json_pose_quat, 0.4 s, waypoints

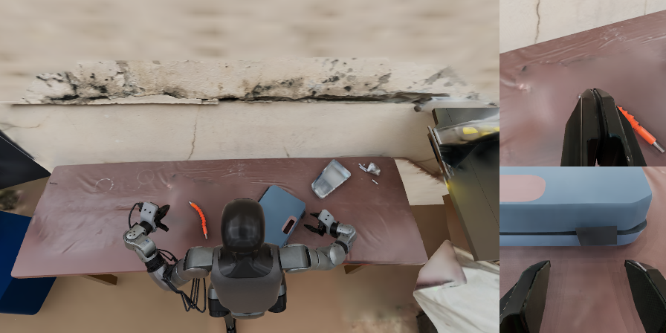R 223 -276 31, 49 72 -48, 82 -57 -3, 54. L 221 297 186, 81 -45 -38, -48 -88 2, 0. Camera -175 7 1139, 52 -2 -86, -1 -100 2
{"right": {"position": [0.223, -0.276, 0.031], "rotation": [0.245, -0.767, -0.392, -0.446], "gripper": 0.054}, "left": {"position": [0.221, 0.297, 0.186], "rotation": [0.145, 0.805, -0.198, 0.539], "gripper": 0.000}}

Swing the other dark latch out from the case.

{"right": {"position": [0.243, -0.259, 0.027], "rotation": [0.244, -0.764, -0.394, -0.448]}}
